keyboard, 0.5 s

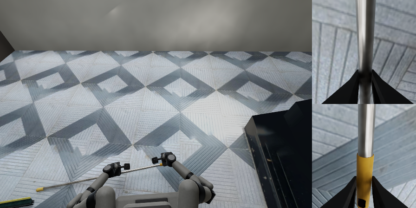R 29 1281 511, -9 100 -2, -19 1 98, 23. L -336 1305 450, 8 100 2, 16 0 -99, 18. Camera 1359, -3 74 67, 100 3 0

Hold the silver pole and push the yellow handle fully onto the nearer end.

R> a17 r5 s4 i2 q1 l10 x23 L> a1 s1 x18
